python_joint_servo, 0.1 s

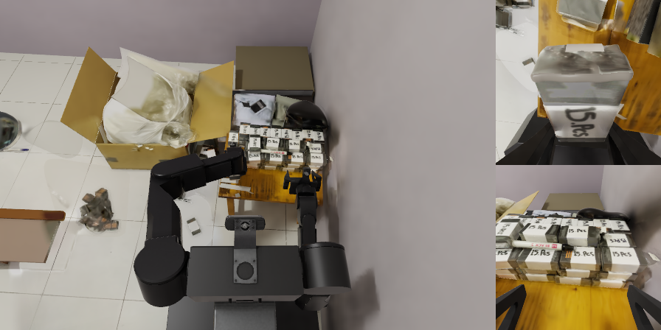R joints 2 5 -3 -114 -5 0 42, 442 -235 171, 94 -1 -34, -2 -100 0, 99. L joints 66 -10 -89 74 91 68 -64, 485 35 83, 2 1 -100, 7 -100 -1, 46. Camera -142 7 1247, 50 -2 -86, -1 -100 2
right.servo_j([0.029, 0.082, -0.046, -1.990, -0.095, -0.003, 0.733])
right.gripper.move(0.099)
left.servo_j([1.143, -0.179, -1.554, 1.294, 1.587, 1.188, -1.114])
left.gripper.move(0.046)

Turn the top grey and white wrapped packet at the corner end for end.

left.servo_j([1.154, -0.213, -1.544, 1.351, 1.556, 1.195, -1.070])
left.gripper.move(0.034)
